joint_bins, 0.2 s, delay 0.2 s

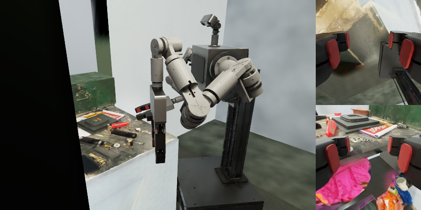R joints -72 55 138 105 -67 -112 -59, 463 -309 29, 95 4 -30, 6 -100 6, 106. L joints -148 -62 126 -112 -73 133 -65, 377 431 150, -1 -1 -100, -2 -100 1, 106. Camera 459 1214 656, -10 -93 -34, -99 10 0

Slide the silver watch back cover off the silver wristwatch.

128 130 128 128 128 127 126 254 128 128 128 128 128 128 128 255
